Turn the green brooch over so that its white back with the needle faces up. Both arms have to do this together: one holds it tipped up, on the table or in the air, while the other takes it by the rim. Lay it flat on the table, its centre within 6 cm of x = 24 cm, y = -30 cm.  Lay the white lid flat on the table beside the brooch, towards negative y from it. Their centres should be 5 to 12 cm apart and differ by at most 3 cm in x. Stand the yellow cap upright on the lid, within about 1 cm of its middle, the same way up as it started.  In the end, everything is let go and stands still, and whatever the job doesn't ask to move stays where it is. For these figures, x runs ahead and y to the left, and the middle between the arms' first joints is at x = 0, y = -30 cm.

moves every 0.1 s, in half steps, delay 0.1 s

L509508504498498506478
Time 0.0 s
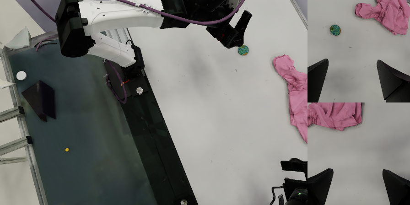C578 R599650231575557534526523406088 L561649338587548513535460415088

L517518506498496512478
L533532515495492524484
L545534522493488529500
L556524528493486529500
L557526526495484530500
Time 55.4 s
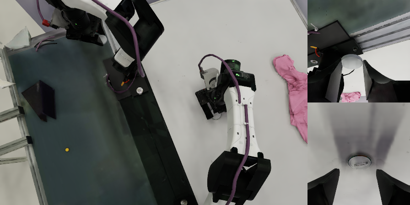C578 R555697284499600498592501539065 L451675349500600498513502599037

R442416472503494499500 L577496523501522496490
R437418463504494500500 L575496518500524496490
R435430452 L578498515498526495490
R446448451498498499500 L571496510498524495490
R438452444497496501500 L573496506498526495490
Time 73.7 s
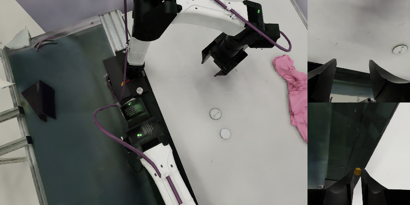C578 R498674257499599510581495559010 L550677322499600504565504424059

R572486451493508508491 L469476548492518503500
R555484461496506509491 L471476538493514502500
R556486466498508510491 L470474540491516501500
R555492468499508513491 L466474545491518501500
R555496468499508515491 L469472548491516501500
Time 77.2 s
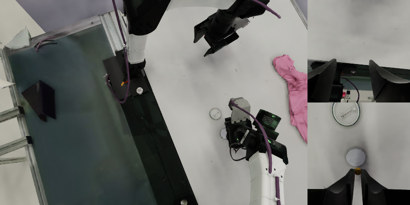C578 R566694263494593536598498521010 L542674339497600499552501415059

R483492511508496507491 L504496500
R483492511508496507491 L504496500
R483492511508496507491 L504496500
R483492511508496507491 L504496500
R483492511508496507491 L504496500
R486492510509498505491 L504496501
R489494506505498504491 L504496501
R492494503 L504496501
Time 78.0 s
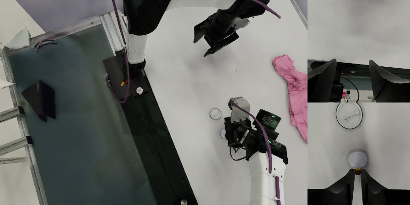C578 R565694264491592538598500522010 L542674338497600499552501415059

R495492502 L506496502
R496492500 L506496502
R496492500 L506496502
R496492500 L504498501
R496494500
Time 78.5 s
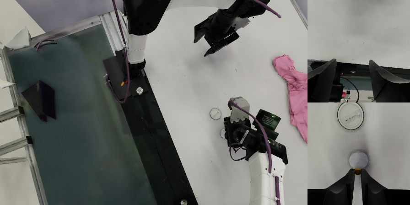C578 R565694264491592538598501522010 L542673339498600499552501415059

R497492501
R497494501
R497494501
R497494501
R497494501
R498494499
R498494499
R500494500
R499496504
R498498506
R499506508
R500512511
R500514511
R499520508
R496526505
R495526502
R496524500
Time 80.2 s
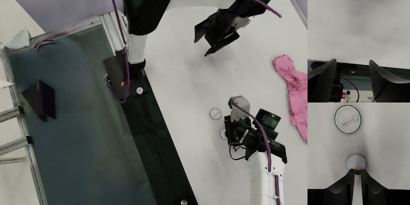C578 R566695266491591540598500522010 L542673339498600499552501415059

R496522500
R496520500
R494520500
R496516500
R494514500
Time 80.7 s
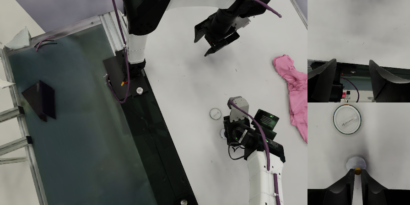C578 R566696266491591540598500522010 L542673339498600499552501415059

R494514500
R494514500
R494514500
R494512500
R494514500
R494512500
R494512500
R494512500
R494512500
R494512500
R494510500
R496506499
hold
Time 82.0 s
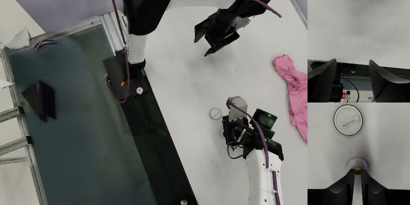C578 R565698266491592539598501522010 L542673339498600499552501415059

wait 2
R501504498
R501508498
R503508499
R503504499
hold
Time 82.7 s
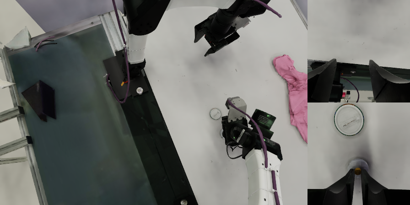C578 R565699266490592539598501522010 L542673339498600499552501415059

hold
hold
R503500499500500500521
R503500499500500500520
R503500499500500500518
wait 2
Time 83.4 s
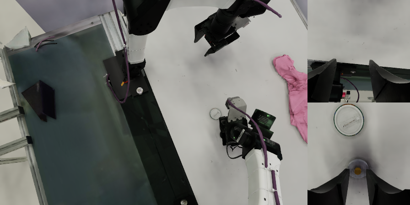C578 R565699266491592539598501522029 L542673339498600499552501415059

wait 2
R501484498
R499466497
R493434485
R488400474
R482380457505500498500
R475374441508500497500
R475408441
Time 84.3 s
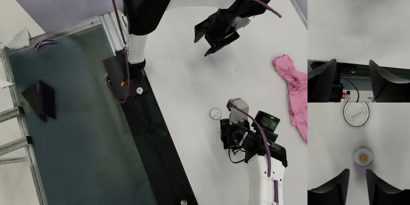C578 R563689262490592538598501522029 L542673339498600499552501415059

R479446449
R482480457495498502500
R485494462492498503500
R486490465495498502500
R490482470
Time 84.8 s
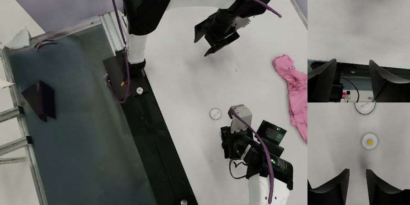C578 R560681256491592539598500522029 L542673339498600499552501415059

R492482476
R494486481
R495488485
R496490488
R496490488
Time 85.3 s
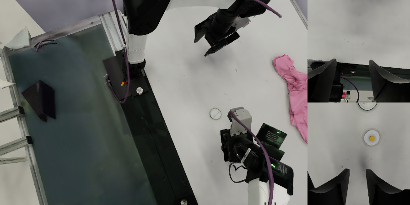C578 R559680254491592539598500522029 L542673339498600499552501415059

R496490488
R496490488
R496490488
R496490488
R496490488
R497490490
R498492493
R499498497
R499500497
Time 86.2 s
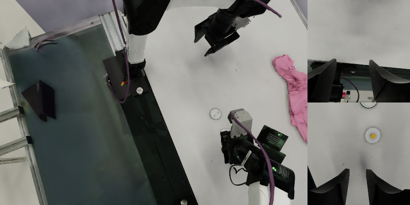C578 R559679252491592539597500522029 L542673339498600499552501415059

hold
hold
hold
hold
hold
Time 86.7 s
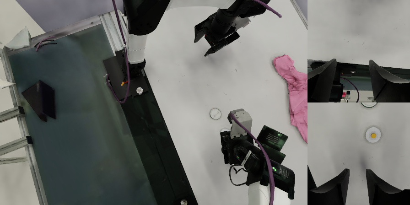C578 R559679252491592539597500522029 L542673339498600499552501415059

hold
hold
hold
hold
hold
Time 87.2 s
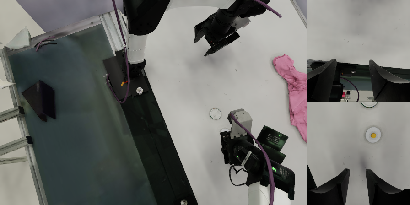C578 R559679252491592539597500522029 L542673339498600499552501415059

hold
hold
hold
hold
hold
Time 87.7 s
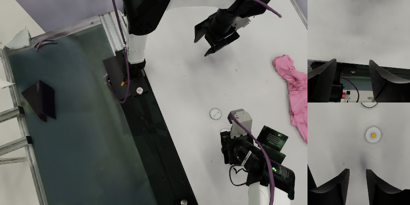C578 R559679252491592539597500522029 L542673339498600499552501415059

done
